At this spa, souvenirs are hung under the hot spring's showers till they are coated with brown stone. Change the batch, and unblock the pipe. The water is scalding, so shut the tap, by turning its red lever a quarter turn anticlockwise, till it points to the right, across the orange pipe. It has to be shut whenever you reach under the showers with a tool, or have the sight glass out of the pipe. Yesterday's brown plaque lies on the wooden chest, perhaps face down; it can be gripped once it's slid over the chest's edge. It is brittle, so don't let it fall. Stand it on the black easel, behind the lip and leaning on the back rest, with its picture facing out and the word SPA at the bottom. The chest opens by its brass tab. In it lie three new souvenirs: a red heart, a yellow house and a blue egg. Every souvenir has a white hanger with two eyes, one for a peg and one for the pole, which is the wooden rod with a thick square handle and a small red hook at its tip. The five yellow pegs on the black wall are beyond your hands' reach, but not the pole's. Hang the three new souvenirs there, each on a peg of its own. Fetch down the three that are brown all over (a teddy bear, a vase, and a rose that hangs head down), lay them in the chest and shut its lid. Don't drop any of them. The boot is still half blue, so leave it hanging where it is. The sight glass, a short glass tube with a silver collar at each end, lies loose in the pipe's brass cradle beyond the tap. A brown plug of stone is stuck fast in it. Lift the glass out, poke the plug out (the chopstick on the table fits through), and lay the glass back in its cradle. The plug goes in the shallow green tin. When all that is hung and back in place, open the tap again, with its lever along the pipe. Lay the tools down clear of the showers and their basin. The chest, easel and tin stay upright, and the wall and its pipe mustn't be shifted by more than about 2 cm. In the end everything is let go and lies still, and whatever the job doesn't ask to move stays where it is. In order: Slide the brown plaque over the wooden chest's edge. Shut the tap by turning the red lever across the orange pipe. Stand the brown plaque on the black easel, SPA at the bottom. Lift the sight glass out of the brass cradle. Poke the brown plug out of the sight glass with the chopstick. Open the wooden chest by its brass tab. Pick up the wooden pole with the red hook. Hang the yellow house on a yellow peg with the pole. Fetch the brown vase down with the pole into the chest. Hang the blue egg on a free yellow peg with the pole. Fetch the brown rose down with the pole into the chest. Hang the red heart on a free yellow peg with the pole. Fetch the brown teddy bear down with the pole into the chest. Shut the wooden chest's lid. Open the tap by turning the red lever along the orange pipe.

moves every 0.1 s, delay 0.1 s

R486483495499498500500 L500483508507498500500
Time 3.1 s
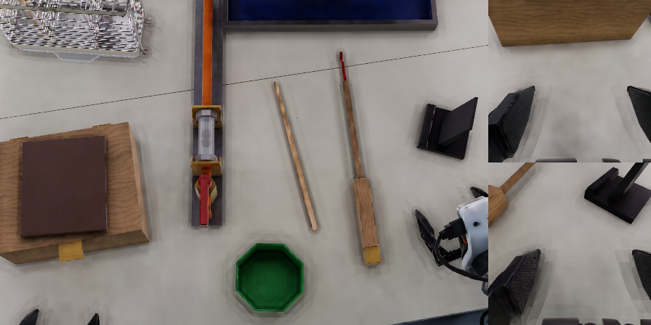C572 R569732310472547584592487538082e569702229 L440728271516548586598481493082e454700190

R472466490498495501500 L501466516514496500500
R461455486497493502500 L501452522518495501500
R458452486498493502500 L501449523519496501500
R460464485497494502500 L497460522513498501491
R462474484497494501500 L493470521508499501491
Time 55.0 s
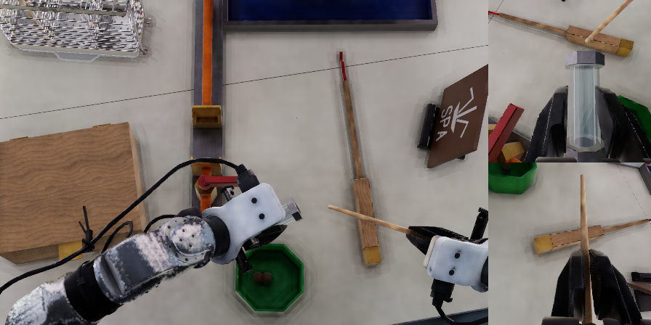C572 R551712294434556550527455585006e584675228 L511710299569562537546501411023e445688260

R483500519496515507495 L481492526498477497490e511510502
R484501519496515506495 L480494526497477498490
R484502518495516506495 L479496526496477499490
R484503518495516506495 L482499524495478499490
R484505516495515506495 L481501523493479500490
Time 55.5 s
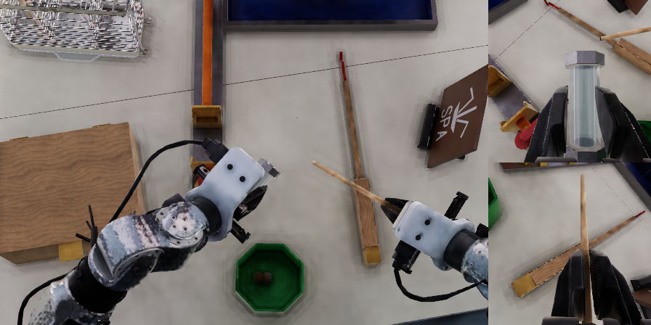C572 R543712303441552562549462578006e584676234 L504707311554561557574497433023e449691261

R484507515494515506495 L481501523492479501490e509492510
R484508514494515506495 L482502522491479502490e509488512
R484509514494515506495 L484505521491479501490
R484511514494515506495 L484507521490479502490
R483509515495515506495 L484505522490479502490
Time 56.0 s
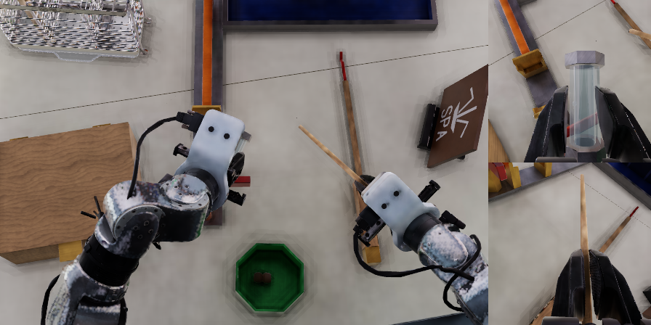C572 R535713311451550571568472567006e581683242 L495708322531570565592495461023e455688265

R483510514495515506495 L483504522490479502490
R483508515496515505495 L482505521490479502490
R483509516495515505495 L482507520491480502490
R483508517495515505495 L482508521492480502490
R483508518495515505495 L487520515494486502490
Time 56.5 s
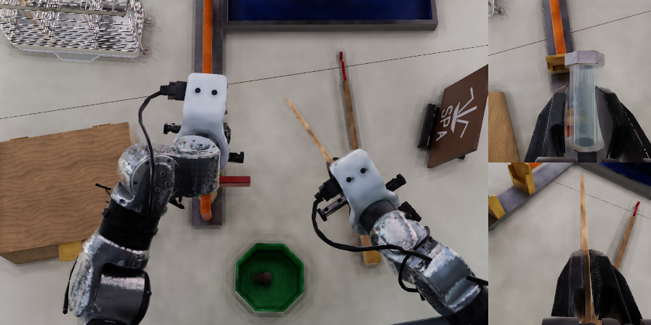C572 R526716319462550578584482552006e573693251 L488711332509579560600495492023e462681270

R483506519496515505495 L492531509497492502490
R481505520496514506495 L496523504499497503490
R480505520496514506495 L499508503
R482509518497512505495 L501499502
R486512516497511503495 L502496502
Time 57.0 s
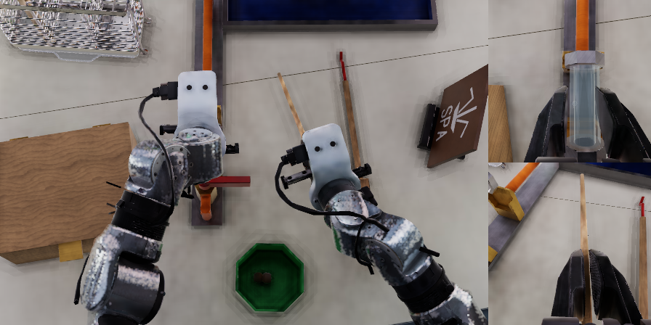C572 R519718327474551582594492534006e560700259 L484720335501583556600497504023e465680271

R492508512499507502495 L503495502
R494507508501503501495 L503495502
R497507504 L502496502
R495507503 L502498501
R494506502
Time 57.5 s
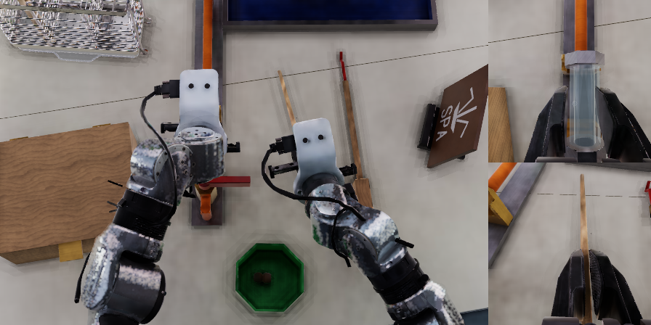C572 R516725331482554582597495524006e554703261 L484719335500582557600498503023e466679271

R494504503
R494504502
R494503502
R494503502
R494501502
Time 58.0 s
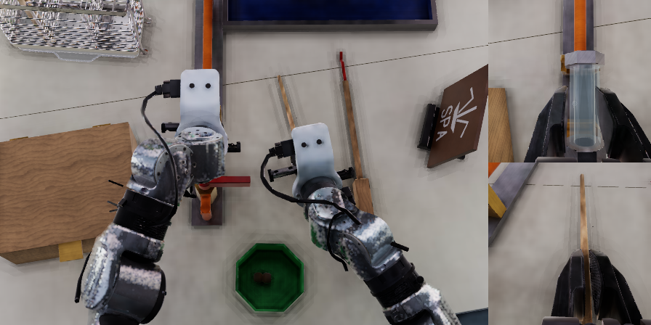C572 R516729331482554582597495524006e554704260 L485719335500582557600498503023e466679271

R494498502
R493496501
R494495501
R494495501
R494495502
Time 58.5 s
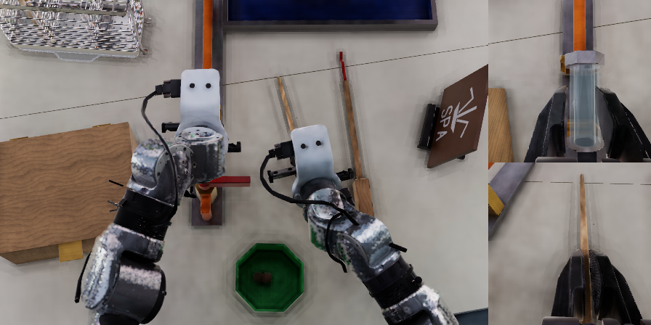C572 R516730331482554582597495524006e553704260 L485719335500582557600498502023e466679271

R495495502
R496496501
R498498501
R498498501
hold
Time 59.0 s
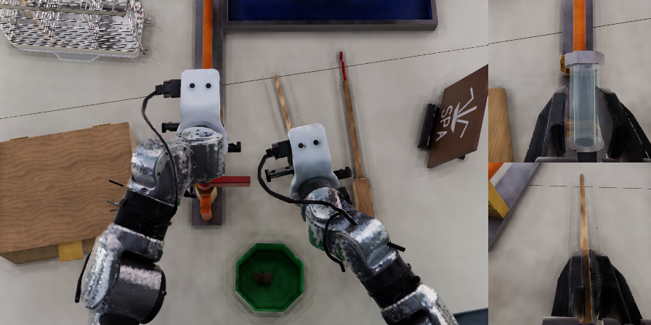C572 R515729331481553583597496525006e553704260 L485719335500582557600498502023e466679271

hold
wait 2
R501506499 L500503500
R501511498499501500495 L499506500500500499490
R502516498 L499509500
R502518497 L498509501
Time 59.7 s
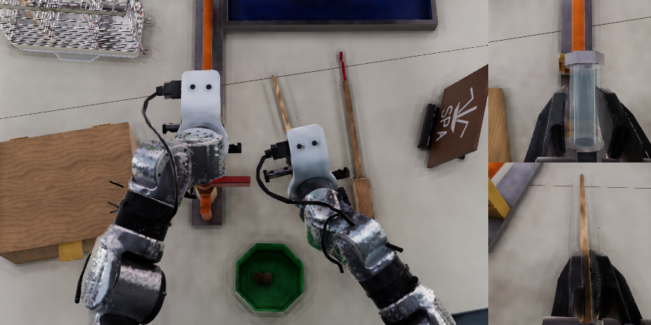C572 R515731331481553583597496525006e553704260 L485720335501582557600497502023e466680271

R503512498 L498510501
R502506499 L498512500
R501504499 L498513500
R502504499 L497511500
R502504499 L497510500
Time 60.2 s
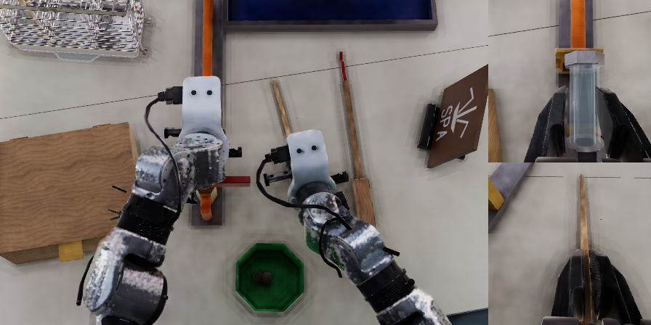C572 R515733331481553583597496524006e552705259 L485724335502582558600496502023e466681270

R502504498 L497510500
R502503499 L497510500
R501502499 L497511500
R501502499 L498508500
R501502499 L499505499
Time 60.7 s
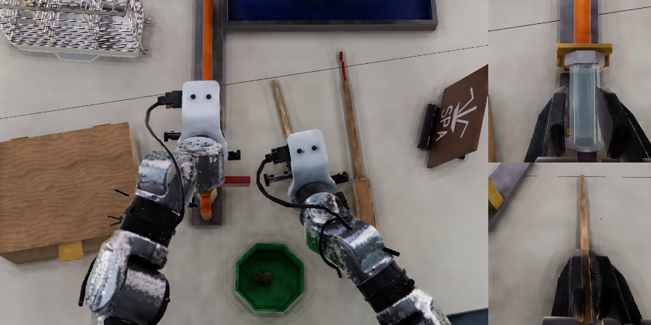C572 R515734331481553583597496524006e552705258 L485727335501582558600497502023e466682270

R501502499 L499502499
R501502499
R501502499 L499502499
R501502499
L500502499
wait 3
R500501499499500500531 L500501500500501499516
R500501499499500500531 L500501499500501499516
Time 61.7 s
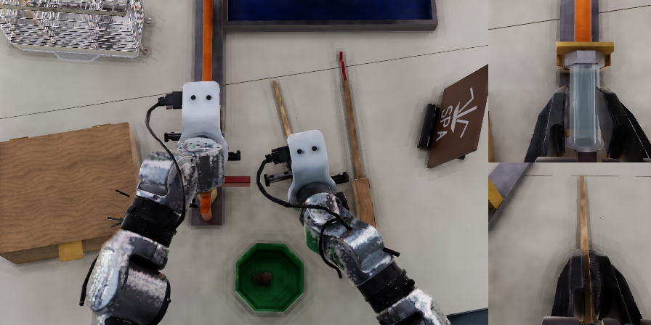C572 R515734331481553583597497525010e552705258 L485728335501582558600497502023e466683270

R502488493499500500522 L500487494500500500513
R504475487499500499505 L498470491
R512469481499501501500 L500463487502502498500
R517466480501503503500 L498466484503503498500
R516472484501503503500 L498474486504504498500
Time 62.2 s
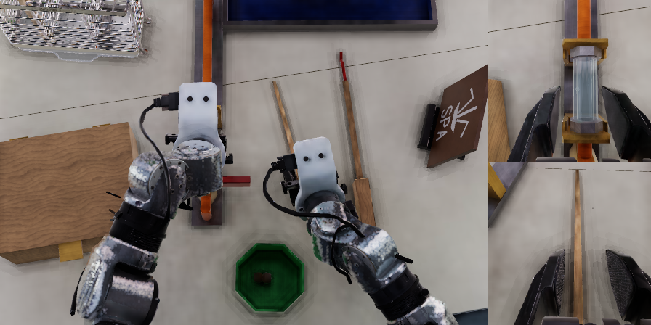C572 R519730325484557580597494524036e556705256 L483721332501582558600498502037e462685268

R518477484501503503507 L493481484507506499500
R524481484500504502507 L486486481510507499500
R530481480500505502500 L482486477512509500500
R519482488501503503500 L490486485510507499500
R519482488502503503505 L489486485511508500500
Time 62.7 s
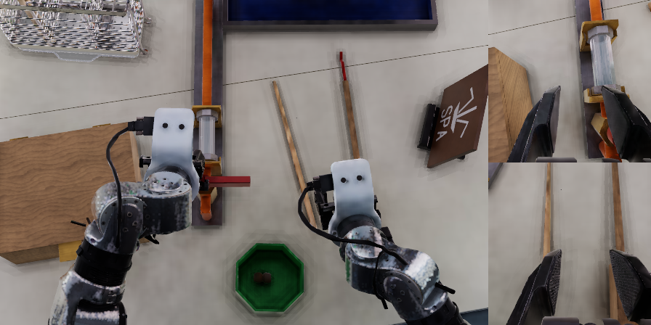C572 R530725315489561579598495517042e564704248 L477716323505575565600498494037e453693261

R523484485501504502505 L486489481511509499500
R530484480500506501500 L480490476513510500500
R519484488501504502500 L488488485510507500500
R507487497502502503500 L485487483512507501500
R500491503503500503500 L481489478513509500500
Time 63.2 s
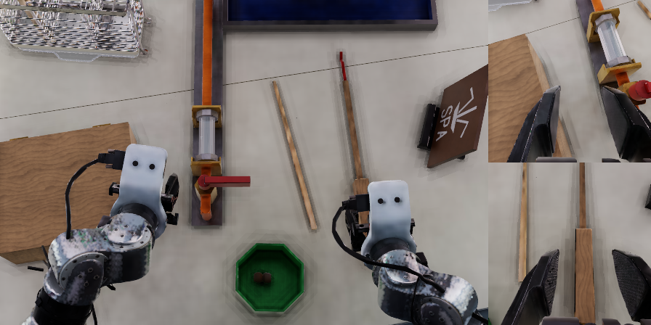C572 R540722307494563578599496512047e570701240 L471714315515566574598499481037e442697249

R500493503 L476489477514508501500
R500494503 L479485478516509501500
R500493503 L477482477517510500500
R499495502 L477483479516509501500
R500497502 L479479481518510501500
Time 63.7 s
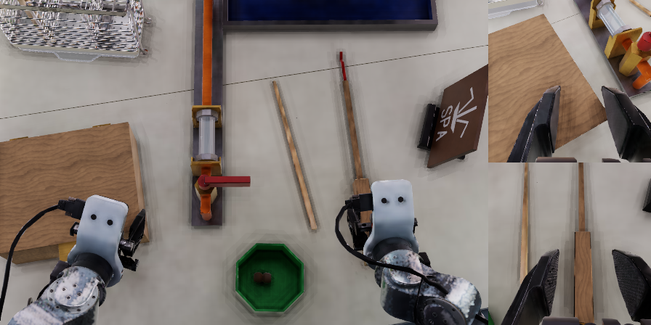C572 R540720307493562579599497511047e570701239 L460713303525554580595502469037e432696228

L476479479519510502500
L475480481518508503500
L476478482519509506500
L473482480518509509500
L474487480516508513500
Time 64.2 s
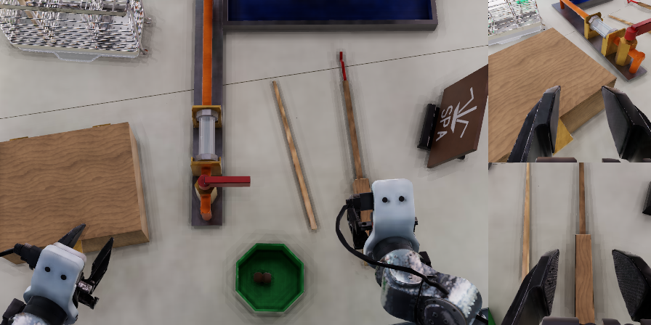C572 R540720308493561579599497511047e570701239 L452709292537536586590509457037e431691207

L479490483514507517500
L486493489511505520500
L490496492509503522500
L493498494507502524500
L493500494507501524500
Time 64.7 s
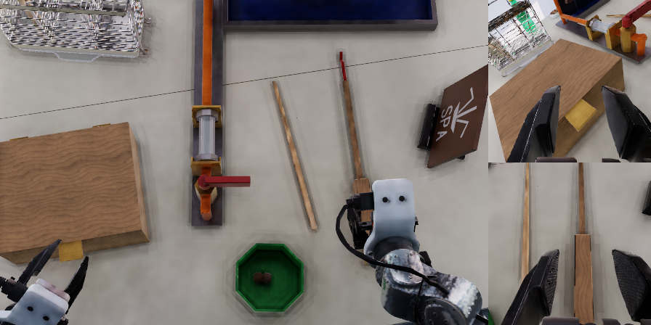C572 R540720308493561579599497511047e570701239 L446706287538529588580538453037e434690199

L495499494507501524500
L495499494507502524500
L496499494507502524500
L495499494507501524500
L496499494507501523500
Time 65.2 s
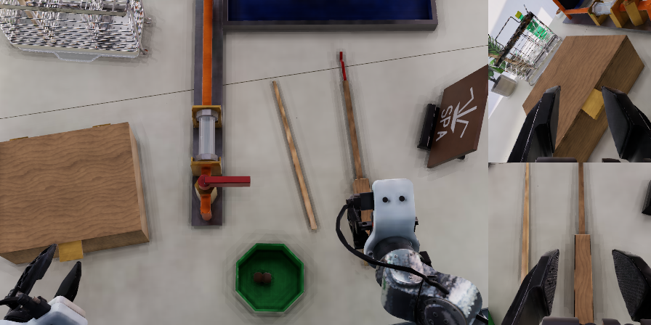C572 R540720308493561579599497511047e570701239 L445706285531529590560568457037e435689197

L496499494507501524500
L496500494507502524500
L496500494506502524500
L496501494506501523500
L495501494506501523500
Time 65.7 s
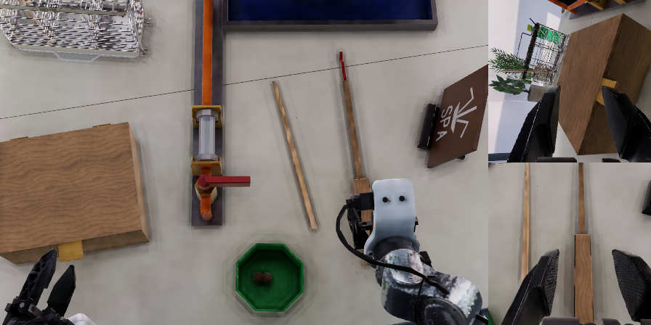C572 R540720308493561579599497511047e570701239 L444706284524527593532588466037e437689194

L496504494506501522500
L496508494505501520500
L496513495502500513495
L497518496499500506495
L496517497
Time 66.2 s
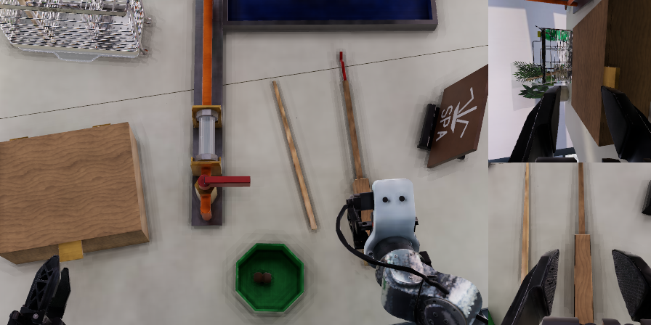C572 R540720308493561579599497511047e570701239 L443708283519523595507597475034e439690193

L497515497
L497513496
L497512496
L497512497
L497512497
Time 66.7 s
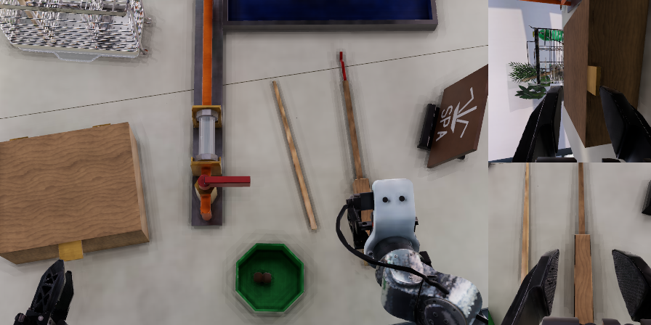C572 R540720308493561579599497511047e570701239 L443712283519524595506597475033e439691193

L497509497
L496506496
L497503497
L497503497
L497503497
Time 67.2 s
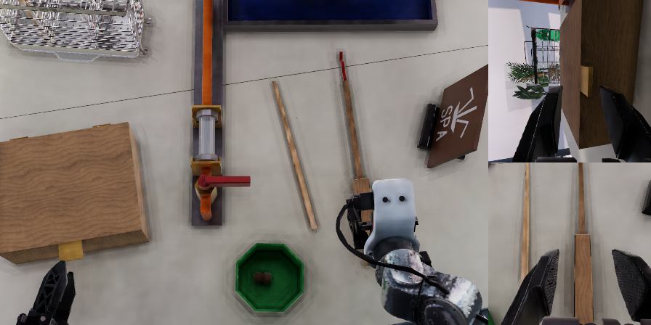C572 R540720308493561579599497511047e570701239 L443714283519524595506597475033e439692194

L497503497
L497502498
L497502498
L497501499
hold
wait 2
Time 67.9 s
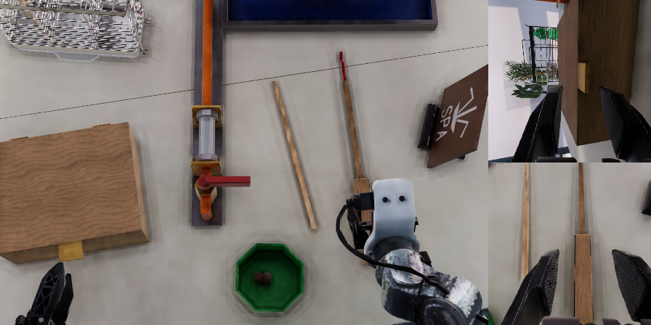C572 R540720308493561579599497511047e570701239 L443715282518525595506596474033e439692194

hold
L502501508
L503503515500500501500
L504506521
L504510521
L503492515497500501500
L502474509496500500500
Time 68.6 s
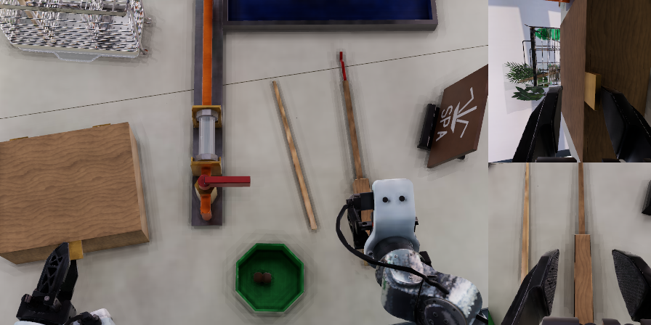C572 R540720308493561579599497511047e570701239 L443715289518525595506596474033e438695199

L500456508497500500500
L496450511
L494448515500497500500
L494450518500494500500
L494453523499492501500
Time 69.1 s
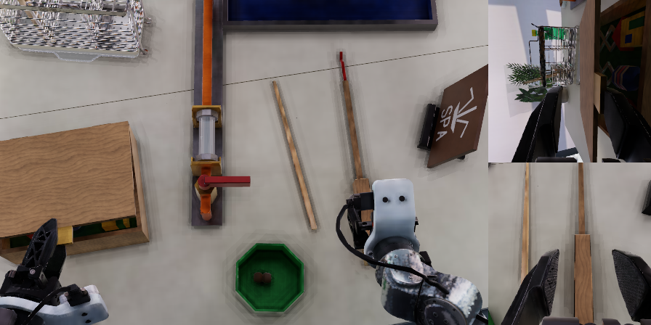C572 R540720308493561579599497511047e570701239 L443700294517531593505594468033e432690204

L493456525498491502500
L492462528497491502500e482486544
L491468530496491501500e486482546
L488474534496490501500
L485481536494489501500
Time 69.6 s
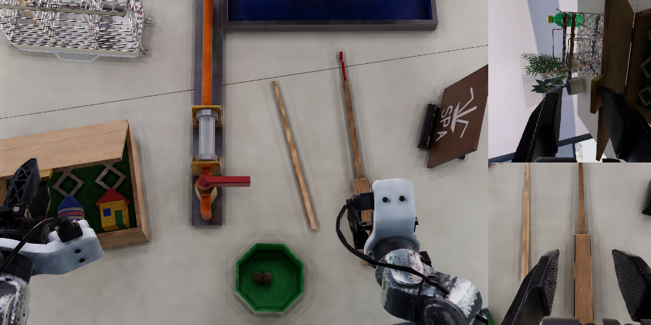C572 R540720308493561579599497511047e570701239 L441682305507532594506594467033e425685220

L484488537494489501500
L484490537495490502500
L486497527495492502500
L486498529496492503500
L486497531497492503500
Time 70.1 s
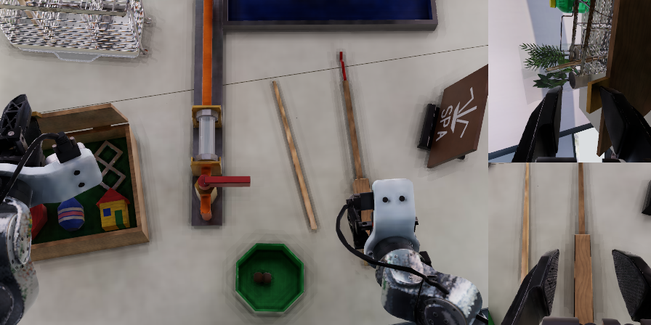C572 R540720308493561579599497511047e570701239 L439674320498538592508592462033e425677239

L488492529499493503500
L488496525498494503500
L490496522499495503500
L492494521500496503500
L494494517500497503500
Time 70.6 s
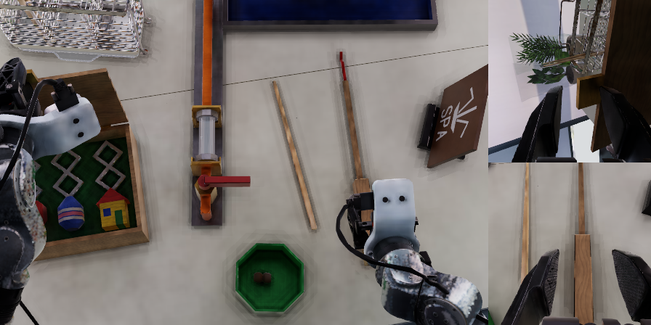C572 R540720308493561579599497511047e570701239 L435675333489544589511590457033e430675251

L495493514501497503500
L495492512502498503500
L497491511502499503500
L498490511502499503500
L499490511503499503500
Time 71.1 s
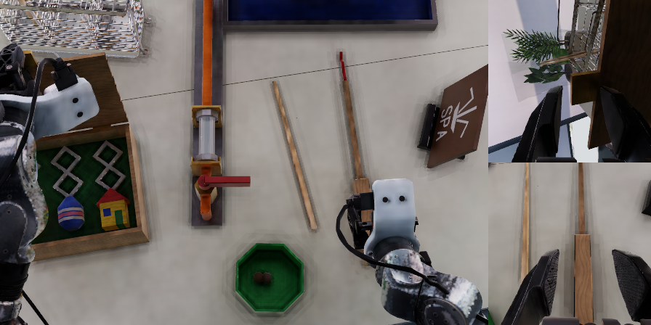C572 R540720308493561579599497511047e570701239 L433677338486546588511589455033e433674255

L498489511503499502500
L500488508503499502500
L501488505502499502500
L501487503503500503500
L502487503503500503500
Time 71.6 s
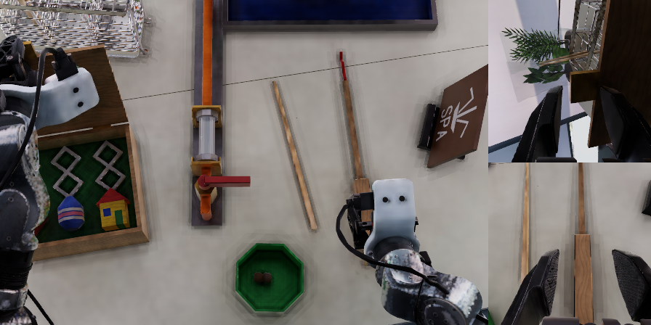C572 R540720308493561579599497511047e570701239 L433677340485546588511589455033e435673257

L502487503503500502500
L501487503503500502500
L502491502
L501495501
L501497500
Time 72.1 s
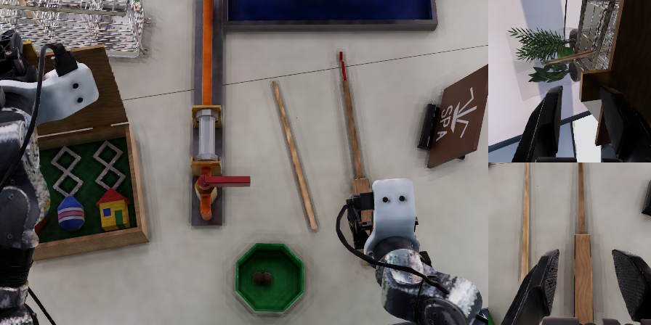C572 R540720308493561579599497511047e570701240 L433675341484544588510590457033e435673257

L501498500
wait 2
R499512506 L504498489499501501500
R498524512 L508497478498502501500
R498529514 L512510478493506503500
R498528512 L514522485488509505500
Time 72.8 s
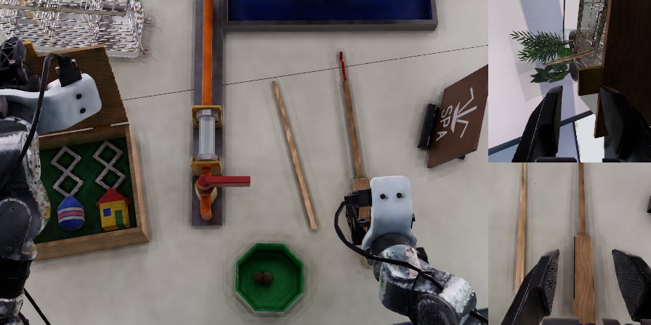C572 R540724310493561579599498511047e569702240 L435674337485545588506589455033e433673255

R498523509 L515533490484511506493
R498520507 L514539490483512507493
R498512504 L514541490482512507493
R498506501 L513540490482512507500
R498501500 L513541490482512507500
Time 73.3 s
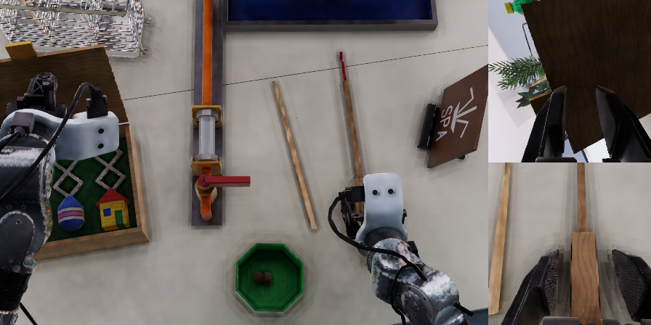C572 R540733314494561579599497511047e567704240 L441687332493561579487578439025e431674253

R497500499 L512541490482512507500
R498501499 L513542490481512507494
R498501499 L512541490481511507494
L507526493488507504500
L505523493490506504500
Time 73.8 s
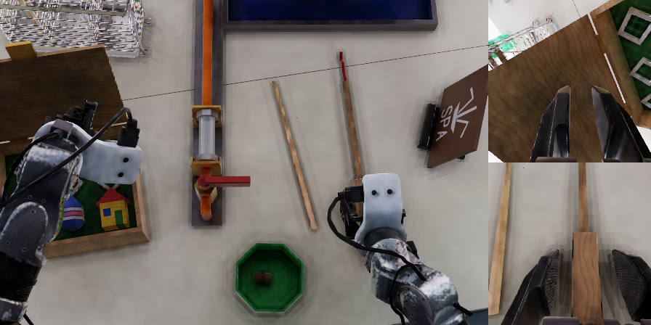C572 R540733314493561579599497511047e567704240 L447703327497578563466558426018e433675254

L506523493490506504500
L506524493489507504500
L503516496492504503500
L501513497493503502494
L502513497494503502494
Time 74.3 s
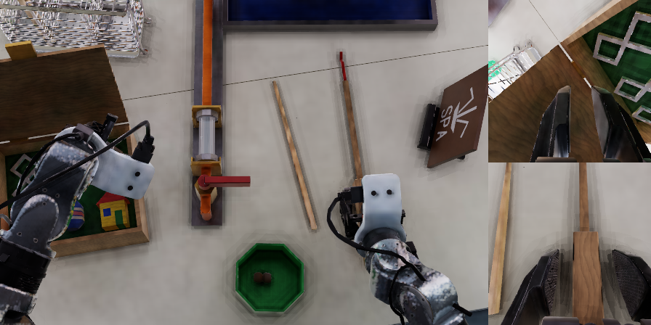C572 R540733313493561579599497511047e567704240 L450711325498585553455546424017e435676256

L502513496494503502500
L502511496495502502500
L502510497495502501500
L501509497495502501500
L501510497495502501500
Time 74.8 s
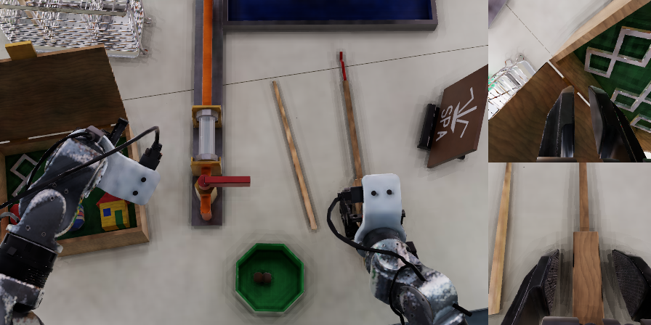C572 R540733313493561579599497511047e567704240 L451715324497588547450540423013e436676258

L501509497496501501500
L501506498
L499503499
L498501499
hold
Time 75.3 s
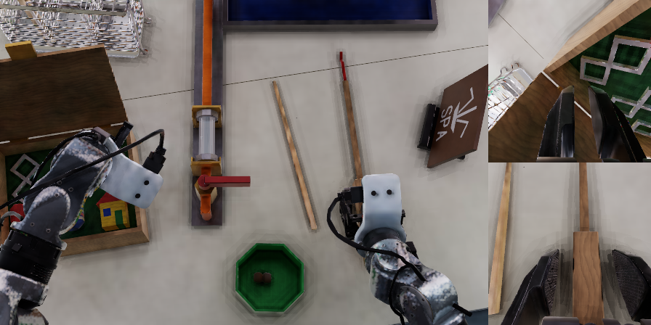C572 R540733313493561579599497511047e566704240 L452717323497590544448536423013e437677258

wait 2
R500500500500500499460 L499508502498499499500
R500500500500500499460 L499513504498498498500
R500500500499500500467 L498515505498498498500
R499500500499500500481 L499512504
R500500500500500500481 L499510503
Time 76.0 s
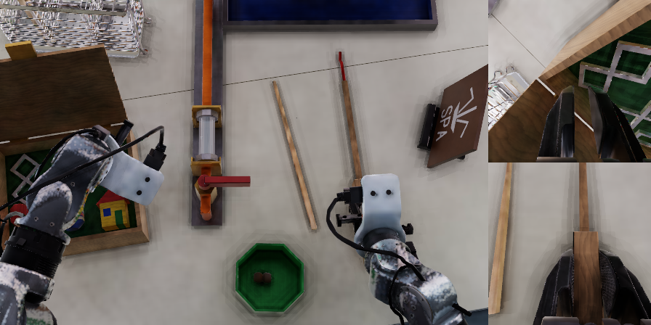C572 R540733313493561579599497511020e566704240 L452721324498591542450535421013e439677260

R500499500500500500481 L498508504
L498509504
L498509504
L499508504
L500506503
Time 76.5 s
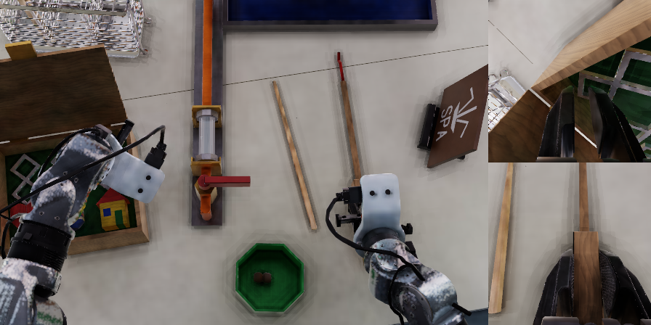C572 R539733313493561579599497512020e566704240 L451725326498591541450535421013e441678261

L500503502
hold
hold
hold
hold
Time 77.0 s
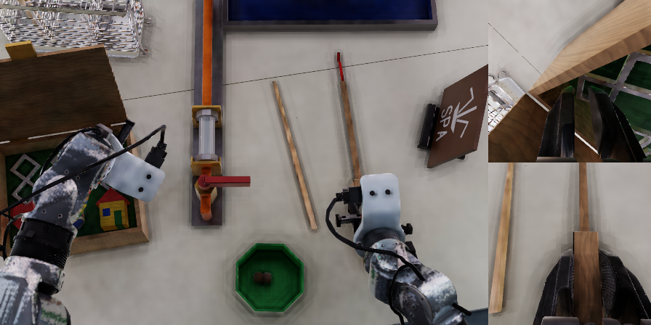C572 R539733313493561579599497512020e566704240 L451726326498591541450535421013e442679262

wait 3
L500500500500500500487
L500500500500500500487
L500500499500500500496
hold
hold
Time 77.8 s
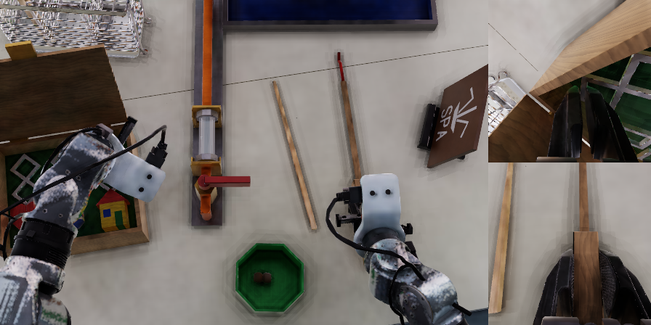C572 R539733313493561579599497512020e566704241 L452726326498591542450535421005e442679262

hold
hold
hold
hold
R500487500 L500487498
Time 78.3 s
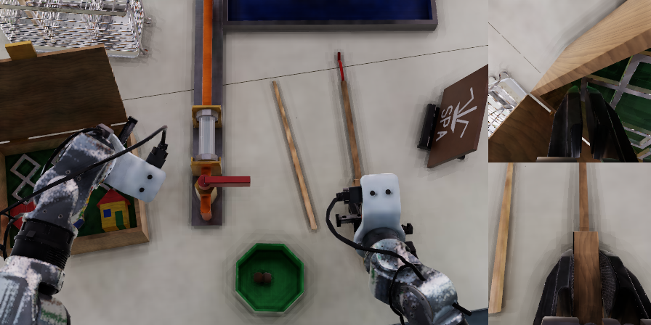C572 R539733313493561579599497512020e567704241 L452726326498591542450535421005e441678261

R500473500 L500472496
R498467495501496501490 L505464496503502498496
R497470490502492502490 L510463497505504496496
R497477484504486502490 L515470496509508493496
R496480481506482503490 L519474497513512491496
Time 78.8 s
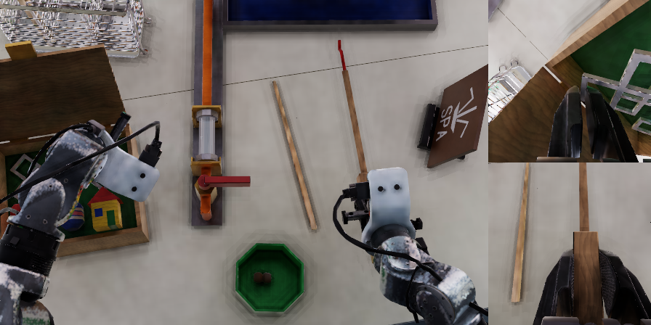C572 R540722312489559580599496517020e570700241 L451715324499590544448537423005e437676259

R495480480508480504490 L522477496516514489496
R496477483510480504490 L523477496517515489496
R496478484509480504490 L522476495517515488496
R498478485509480503490 L521475495517515488496
R500480485508479503490 L522476494517515488496
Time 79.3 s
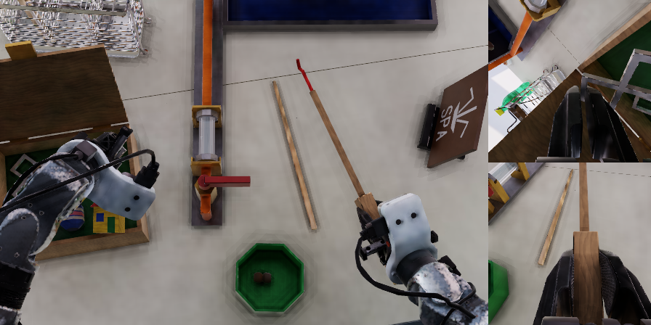C572 R538715302462551577589499545020e578692230 L458707322520577560443559443005e431676251

R502483484507479502490 L521476493517514489496
R505484486505480502490 L519476493517514489496
R507486487504480501490 L518475492517514488496
R508489487503479501490 L517477491516514489496
R510491486502480501490 L515478491516513489496
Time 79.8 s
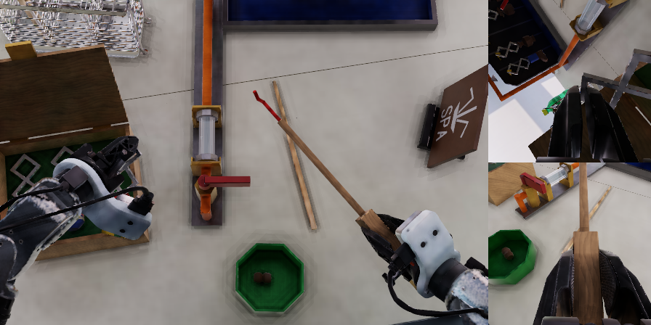C572 R538708295436543564570498571020e581684224 L465699319545557569446579470005e427677244

R511493486501480500490 L515478490517513489496
R511493485501480500490 L514479490517513489496
R511493486501480500490 L514479489517513490496
R512493485501480500490 L513480489517513490496
R512493486501480499490 L511482488516513490496
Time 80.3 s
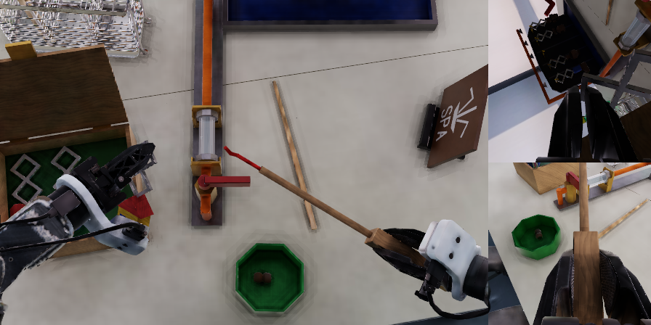C572 R540704288418541540543497590020e582681225 L472691314566532568457590500005e426679240

R512494485500480499490 L511483488516513490496
R509497491500488500490 L512484488516513489496
R507501495499495500490 L511485488515512489496
R505502498 L510486488515512489496
R504502500 L509487487515513489496
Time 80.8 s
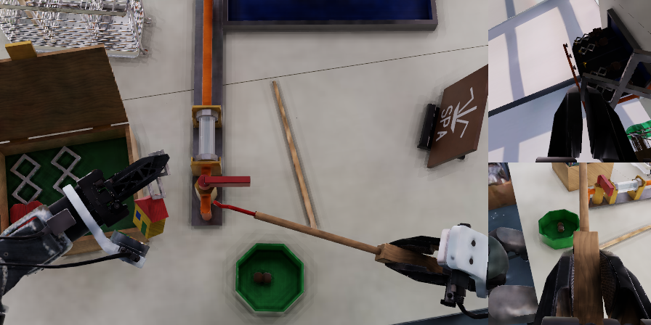C572 R542702283411540522522495597020e583680228 L478684308582505558474592528005e427682240

R504502501 L509488487515513489496
R504502501 L508490487515512490496
R503501500e502493500 L508489487515512489496
R502501500e502492500 L507490488515512490496
L504493492510508493496
